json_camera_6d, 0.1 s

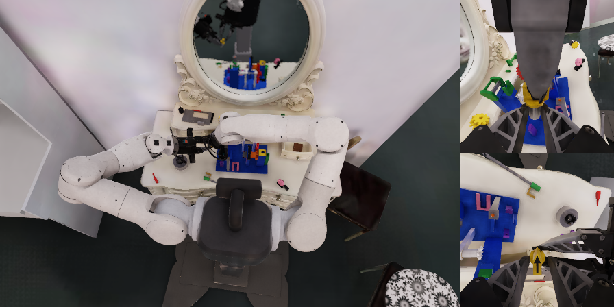R -68 -45 1142, -28 18 94, -95 4 -29, 26. L -89 -36 1176, 85 -1 52, 10 98 -15, 13. Camera 1242, 1 -47 -88
{"right": {"position": [-0.068, -0.045, 1.142], "rotation": [0.088, 0.984, -0.158, -0.955, 0.038, -0.294], "gripper": 0.026}, "left": {"position": [-0.089, -0.036, 1.176], "rotation": [0.512, -0.179, -0.840, 0.100, 0.984, -0.148], "gripper": 0.013}}

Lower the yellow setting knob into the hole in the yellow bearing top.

{"right": {"position": [-0.069, -0.043, 1.147], "rotation": [0.088, 0.983, -0.162, -0.955, 0.038, -0.293], "gripper": 0.025}, "left": {"position": [-0.089, -0.036, 1.176], "rotation": [0.513, -0.178, -0.840, 0.100, 0.984, -0.147], "gripper": 0.000}}
